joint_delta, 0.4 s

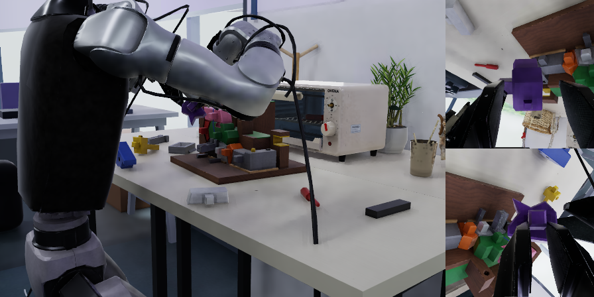R joints -69 -39 36 0 -16 -66 60, 227 33 159, -6 73 -68, -46 58 67, 14. L joints -85 92 -56 -31 37 -59 -24, 217 84 160, 29 -49 -82, 60 76 -24, 47. Camera -232 -733 236, 55 81 -19, 83 -56 0

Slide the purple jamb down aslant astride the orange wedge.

R550437465442568597491486 L402527531658428300521501
